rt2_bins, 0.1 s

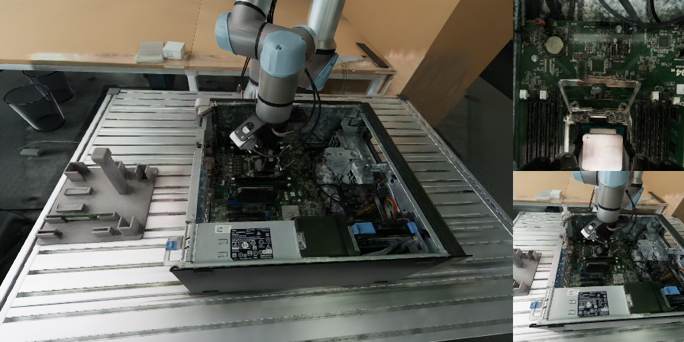R 336 -38 37, 0 -1 -100, 100 -2 0, 45. Camera 740 -135 511, -62 12 -77, 9 99 8

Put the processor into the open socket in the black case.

0 127 128 128 128 128 128 241
